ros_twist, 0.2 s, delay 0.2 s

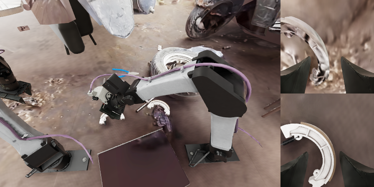R 206 124 23, 13 62 -78, 98 -22 -1, 55. L 312 610 29, 3 43 -90, 100 -7 0, 54. Camera -81 10 551, 61 -5 -79, -5 -100 2

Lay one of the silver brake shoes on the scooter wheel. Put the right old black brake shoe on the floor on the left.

right_twist: {linear: {x: 0.000, y: 0.005, z: 0.004}, angular: {x: 0.00, y: -0.02, z: 0.00}}
right_gripper: {position: 0.055}
left_twist: {linear: {x: -0.002, y: 0.001, z: -0.002}, angular: {x: 0.00, y: 0.00, z: 0.00}}
left_gripper: {position: 0.054}
